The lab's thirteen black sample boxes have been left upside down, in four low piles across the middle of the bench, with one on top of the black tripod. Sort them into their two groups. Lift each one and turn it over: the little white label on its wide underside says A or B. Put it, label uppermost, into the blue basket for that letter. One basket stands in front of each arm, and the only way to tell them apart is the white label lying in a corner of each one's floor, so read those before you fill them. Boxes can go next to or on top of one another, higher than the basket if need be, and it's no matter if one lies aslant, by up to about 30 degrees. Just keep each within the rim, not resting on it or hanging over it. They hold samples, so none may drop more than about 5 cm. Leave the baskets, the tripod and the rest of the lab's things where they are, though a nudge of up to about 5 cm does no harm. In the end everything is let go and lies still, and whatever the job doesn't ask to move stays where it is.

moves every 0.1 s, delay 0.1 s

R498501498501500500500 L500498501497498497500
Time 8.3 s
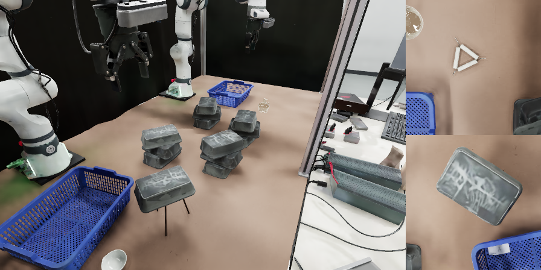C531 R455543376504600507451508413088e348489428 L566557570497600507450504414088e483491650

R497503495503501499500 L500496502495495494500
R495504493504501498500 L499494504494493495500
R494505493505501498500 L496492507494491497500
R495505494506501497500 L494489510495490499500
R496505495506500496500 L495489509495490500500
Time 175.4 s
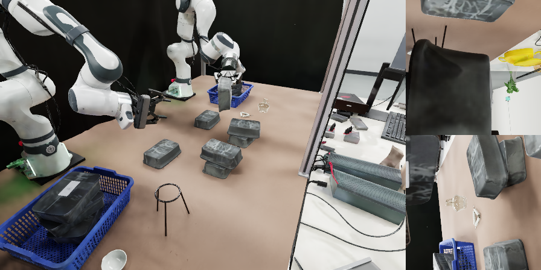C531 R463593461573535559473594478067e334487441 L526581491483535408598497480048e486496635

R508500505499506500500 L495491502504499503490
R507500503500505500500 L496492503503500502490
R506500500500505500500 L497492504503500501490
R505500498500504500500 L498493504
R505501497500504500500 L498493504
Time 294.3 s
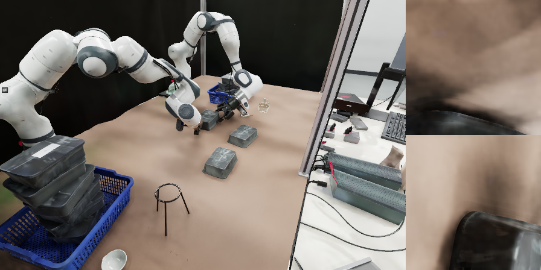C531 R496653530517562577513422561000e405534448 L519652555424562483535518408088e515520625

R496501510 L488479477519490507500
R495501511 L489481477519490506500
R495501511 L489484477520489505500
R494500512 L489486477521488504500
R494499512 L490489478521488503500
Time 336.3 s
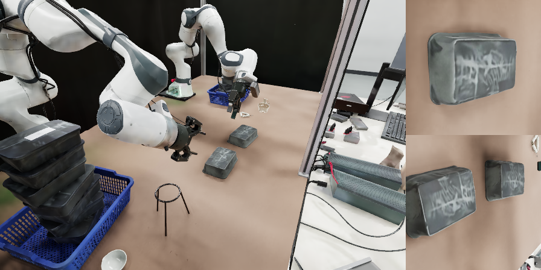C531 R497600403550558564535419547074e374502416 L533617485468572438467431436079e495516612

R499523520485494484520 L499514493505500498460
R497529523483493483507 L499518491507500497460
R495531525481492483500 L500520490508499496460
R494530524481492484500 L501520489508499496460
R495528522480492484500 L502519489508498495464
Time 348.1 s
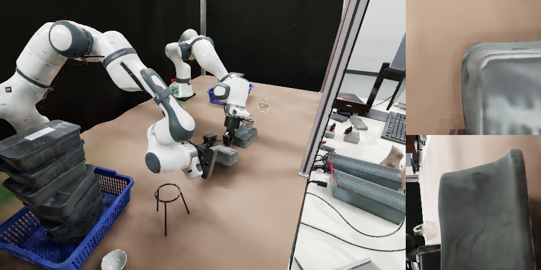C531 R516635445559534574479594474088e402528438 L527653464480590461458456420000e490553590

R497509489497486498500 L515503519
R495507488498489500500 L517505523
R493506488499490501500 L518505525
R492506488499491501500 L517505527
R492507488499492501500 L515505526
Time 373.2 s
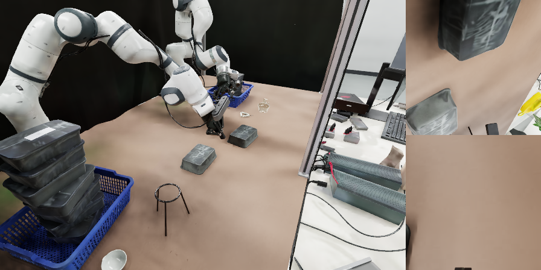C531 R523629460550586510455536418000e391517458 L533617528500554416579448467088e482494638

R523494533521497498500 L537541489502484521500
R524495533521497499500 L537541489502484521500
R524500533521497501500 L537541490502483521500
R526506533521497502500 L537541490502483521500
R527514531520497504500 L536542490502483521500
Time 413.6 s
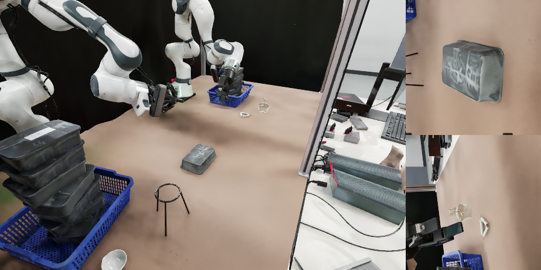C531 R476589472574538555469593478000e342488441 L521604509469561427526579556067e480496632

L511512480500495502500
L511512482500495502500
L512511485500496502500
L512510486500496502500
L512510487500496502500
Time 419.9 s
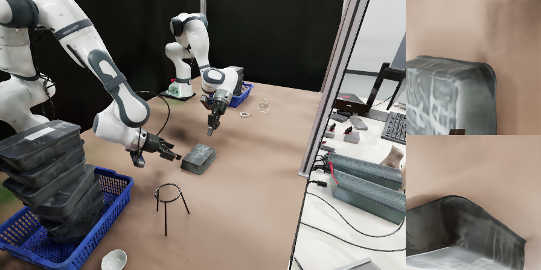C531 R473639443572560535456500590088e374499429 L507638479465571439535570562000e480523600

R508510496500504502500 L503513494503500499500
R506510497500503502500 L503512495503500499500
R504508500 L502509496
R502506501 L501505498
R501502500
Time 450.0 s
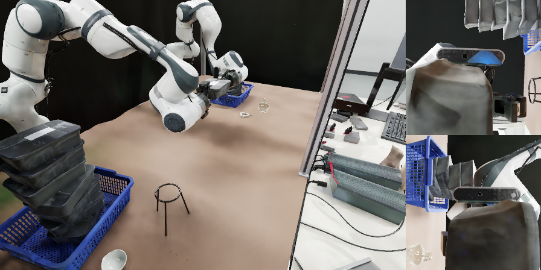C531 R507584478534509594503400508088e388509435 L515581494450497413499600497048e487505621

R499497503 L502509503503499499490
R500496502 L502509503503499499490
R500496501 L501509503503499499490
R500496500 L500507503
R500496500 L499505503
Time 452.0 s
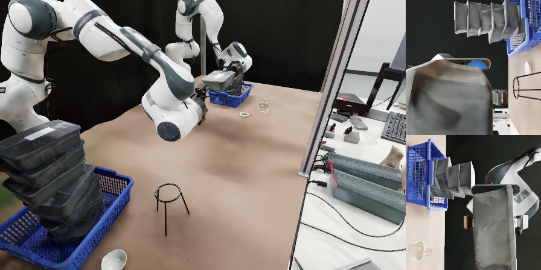C531 R504583465533507594503400507088e387509430 L524576518449506414505600504048e486496636

R489498487 L507473547501502503490
R489498487 L507473547501502503490
R489498488 L507474546501501503490
R489497488 L507474546501501503490
R489497488 L507475547501501503490
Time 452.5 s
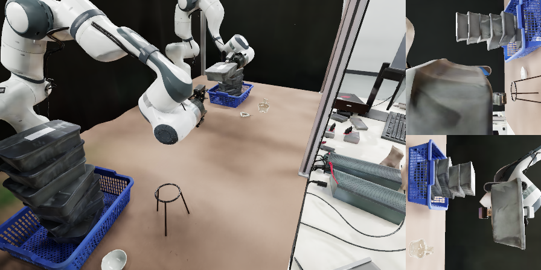C531 R502583460533507594503400507088e387509429 L528570535448509415506600507048e485492647

R489497488 L506476546501502502490
R489497488 L507477547501502502490
R489497488 L508478548502502502490
R489497488 L508479547502501503490
R489496488 L508480547501501503490
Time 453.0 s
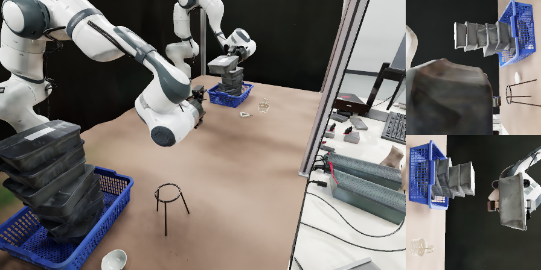C531 R501582456533507594502400507088e386508428 L533565553447513416508599510048e482489658

R489496488 L508481548501501503490
R489496488 L507482546501502502490
R489496488 L508484547502502502490
R489496488 L508485547502502502490
R489496489 L508485546502502502490
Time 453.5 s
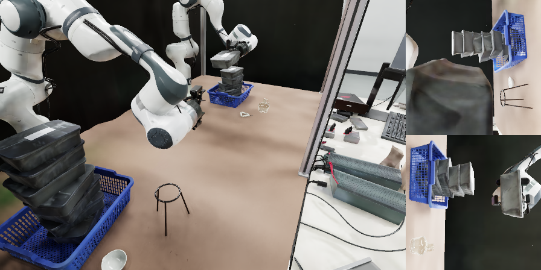C531 R499581452533507594502400507088e385508426 L536562569445515418510599512048e481489665

R489496489 L510486546502502502490
R489496489 L511487546502502502490
R490496489 L512488545
R490495489 L512489545502502501490
R490495488 L513491546502502501490
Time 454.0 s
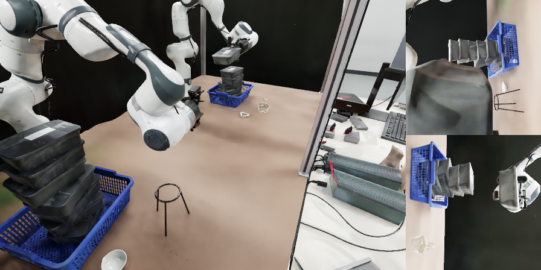C531 R498580449533507594502400507088e385508425 L540561586444517419510599513048e480488669

R490495489 L513493545502502500490
R490495488 L513495546502502500490
R490495488 L514497546502503499490
R490495489 L515499545502503499490
R490495489 L516502545503504499490
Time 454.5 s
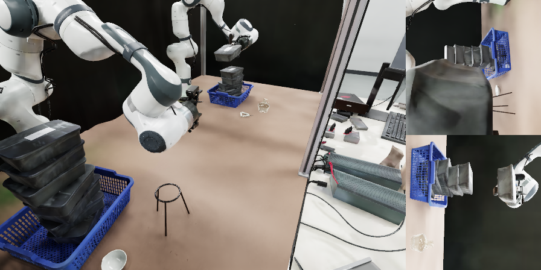C531 R496578444533507594501400507088e384507424 L544559605444519419512598515048e481489671

R490495489 L518504546503504500490
R491495489 L518505544503504500490
R491495488 L519506545503504500490
R491495488 L519507546504504500490
R491495489 L518506546504504500490
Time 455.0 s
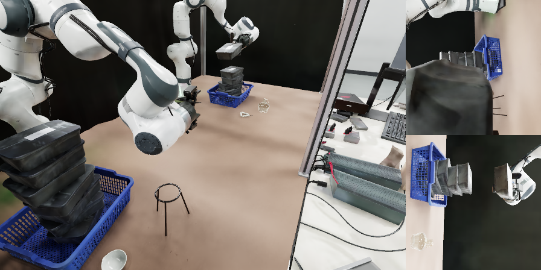C531 R495577440534507594501400507088e383507423 L548561622443522421514598517048e487490669

R492495489 L518506547504504500490
R492495489 L518505548504504500490
R492495489 L517505547504504500490e536514488
R492494488 L517506547504505500490e538516490
R492494487 L517506548503505500490
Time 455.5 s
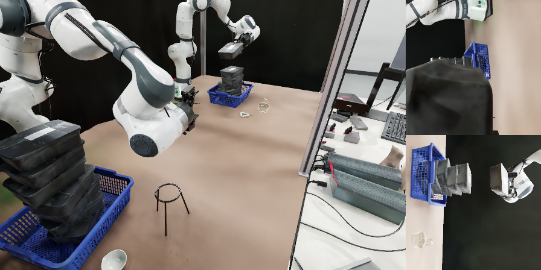C531 R493576437534507594501400507088e382507422 L553562639443526422517597520048e495493666

R493494488 L516506545503505500490
R493494487 L516513543503505501490
R493494487 L515520541503505501490
R494494488 L512519532502505502490
R495494488 L509525522502504502490
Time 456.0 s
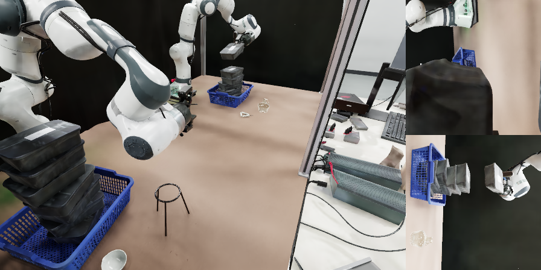C531 R491575433534506594501400507088e382506420 L557568654443530424519596522048e504498665

R495494488 L507527514501504503490
R495495489 L504527509501504503490
R496496491 L503520506501504502490
R497496492 L503518505501503502490
R497496493 L504516505501503501490
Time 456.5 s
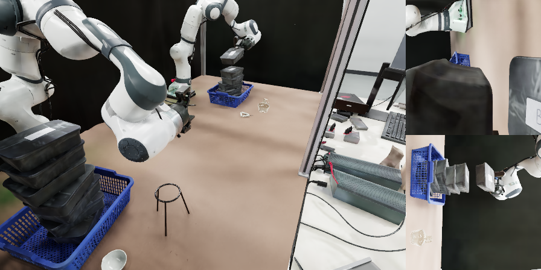C531 R490574430534506594501400507088e381506419 L558575655441528424518596522048e511502664

R497496493 L504515505
R497496493 L503514505
R498496494 L503513505
R498496494 L503513505
R498497494 L502513504
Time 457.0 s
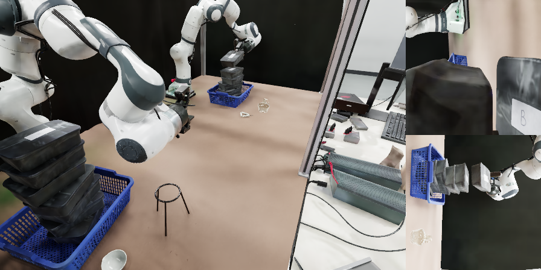C531 R490573429534506594501400507088e381506419 L558579656441529425519596522048e513503663

R497497494 L502513504
R498497495 L502510504
R498498496 L501508504
R498498496 L501505504
R498498497 L501504504
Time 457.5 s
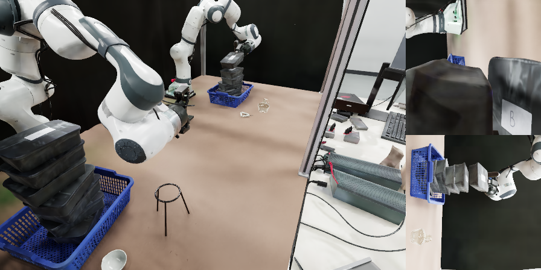C531 R489573428534506594501400507088e381506419 L558582656441529425519596522048e514504663

R498498497 L502504503
R499498497 L502504503
R500498498 L502503503
L502502503
L501500502
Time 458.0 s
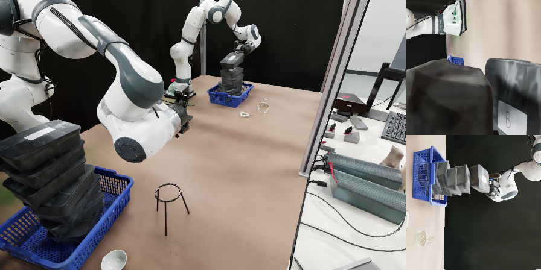C531 R489573427533508594502400507088e381506419 L559583656440529426518596523048e515505662

hold
L499497500
L499497500
L499497500
L499498500
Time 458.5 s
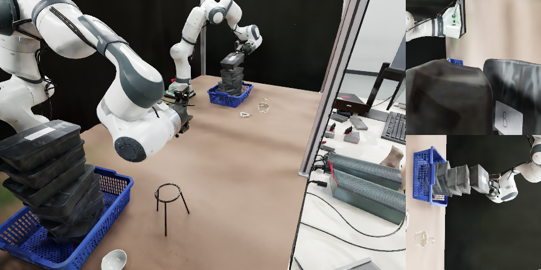C531 R489573427533508594503400507088e381506419 L559583657439529426518596522048e516506662

hold
hold
hold
L499503499505500497519
L498505498509500493519
L500508499512499490519
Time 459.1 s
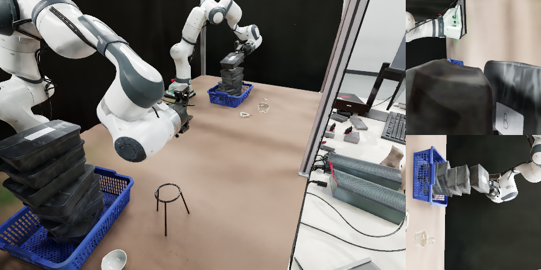C531 R489573427533508594503400507088e381506419 L559584658439531427519595525052e515505662

L501507499514499487515
L502505500514498487500
L502503501514497487500
L505495505510496491500
L508488509506496494500
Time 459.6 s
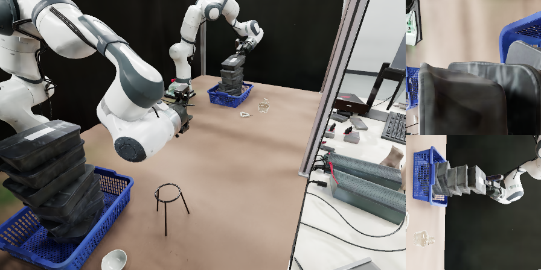C531 R489573427533508594503400507088e381506419 L562586660443551436533586539067e509501661

L511479512503496497500
L514473516502496498500
L513457514502497500500
L512444512502497500500
L516439515502497501500
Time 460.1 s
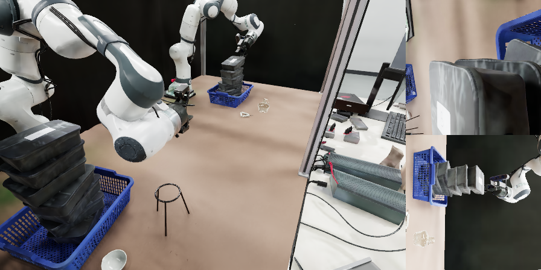C531 R489573427533508594503400507088e381506419 L565575666445553435535585540067e507499664

L520438518502497500500
L525450524502497500500
L530465526502497500500
L534479524501497501500
L530493515
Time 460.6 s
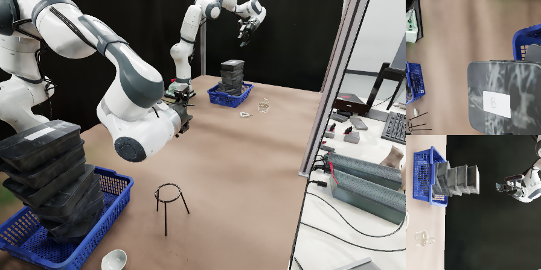C531 R489573427533508594503400507088e381506419 L571554676447554435535584541067e511502669

L528499513
L526500511
L524498510
L521496510
L519496508
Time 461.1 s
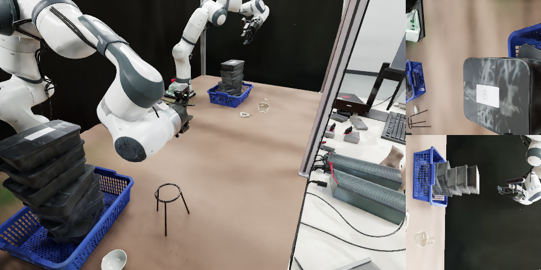C531 R489573427533508594503400507088e381506419 L576554682445554436534584542067e520509673

L517496506
L516496505
L515497504
L515497504
L514498502
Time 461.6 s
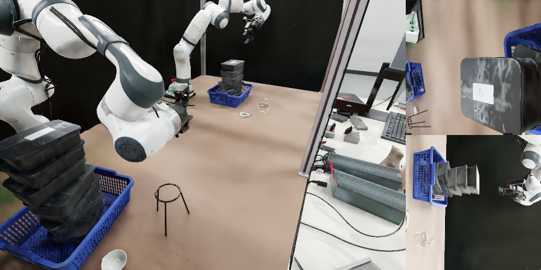C531 R489573427533508594503400507088e381506419 L579552685445554436534584542067e523513676

L513498500
L511499498
L510499496
L509499495
L508499495
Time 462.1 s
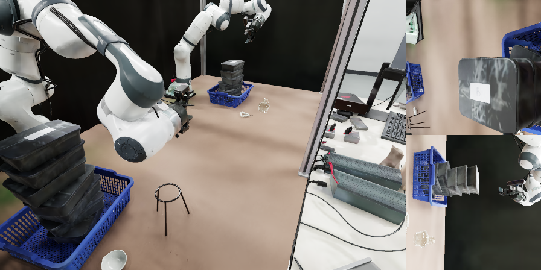C531 R489573427533508594503400507088e381506419 L580552685445554436534584542067e524515678

L506499497
L504500499
L503500500
hold
hold
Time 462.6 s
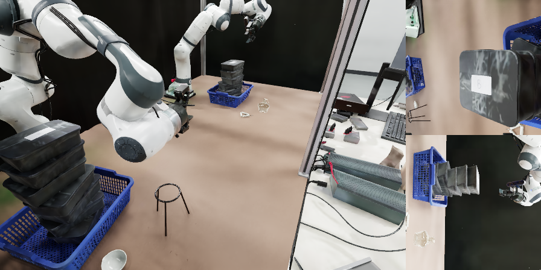C531 R489573427533508594503400507088e381506419 L582552685447554435534584542067e525515678

hold
hold
hold
hold
hold
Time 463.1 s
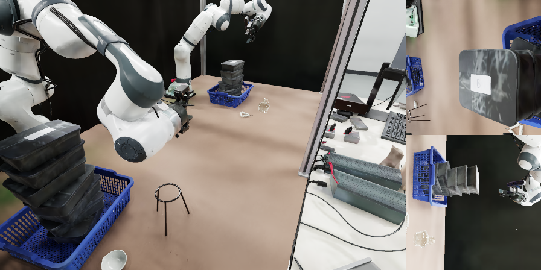C531 R489573427533508594503400507088e381506419 L582552685447554435534584542067e525516678

hold
hold
hold
hold
hold
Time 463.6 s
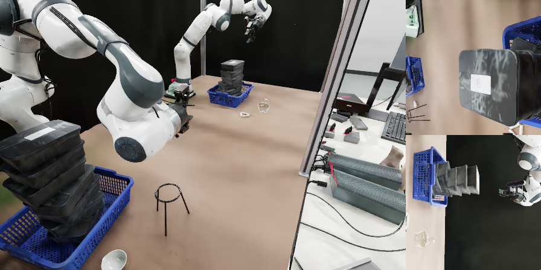C531 R489573427533508594503400507088e381506419 L582552685447554435534584542067e525516678

hold
hold
hold
hold
hold
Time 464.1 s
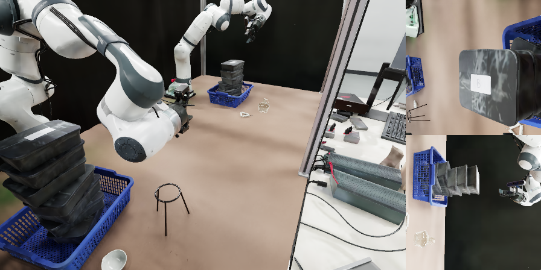C531 R489573427533508594503400507088e381506419 L582552685447554435534584542067e525516678

done
